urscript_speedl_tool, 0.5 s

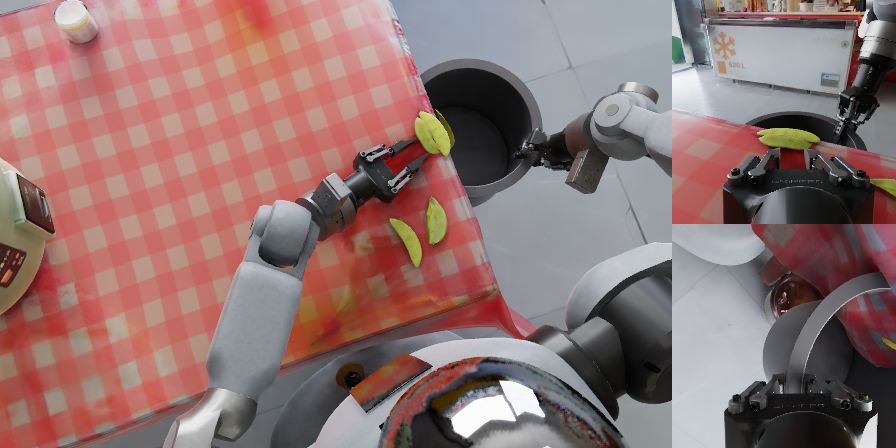R 328 1351 417, -32 94 13, -87 -34 36, 19. L 137 1248 403, 72 37 58, 63 0 -78, 29. Camera 1256, 0 98 22, 100 0 0

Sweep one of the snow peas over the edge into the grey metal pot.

speedl(in_tool([-0.001, 0.000, 0.000, 0.00, 0.00, 0.00]), a=5) # right
rq_move(255) # right
speedl(in_tool([0.048, -0.008, 0.076, -0.07, -0.01, 0.03]), a=5) # left
rq_move(179) # left
